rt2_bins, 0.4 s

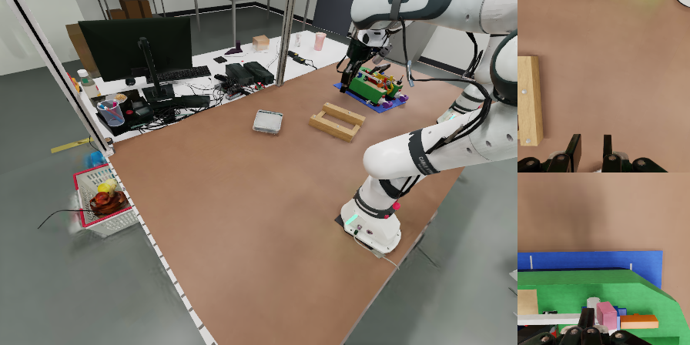R 623 -362 184, 0 0 -100, 99 -14 0, 0. L 336 348 353, 0 0 -100, -23 97 0, 24. Camera -50 1170 752, 47 -48 -74, -66 -75 7

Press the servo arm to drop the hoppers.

0 128 128 128 128 128 128 254 128 128 128 128 128 128 186
